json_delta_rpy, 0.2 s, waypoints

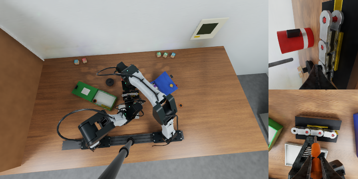R 334 -15 156, 2 4 -100, 11 -99 -3, 14. L 310 0 63, 90 4 -44, -44 1 -90, 0. Camera 55 -27 896, 34 -2 -94, -8 -100 -1

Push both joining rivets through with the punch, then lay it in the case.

{"right": {"position": {"x": -4.1, "y": -7.3, "z": -14.9}, "rotation": {"roll": -2.3, "pitch": 1.5, "yaw": 0.0}, "grip": 0.00}, "left": {"position": {"x": 10.5, "y": -4.4, "z": 6.7}, "rotation": {"roll": -1.1, "pitch": -0.8, "yaw": 0.6}}}
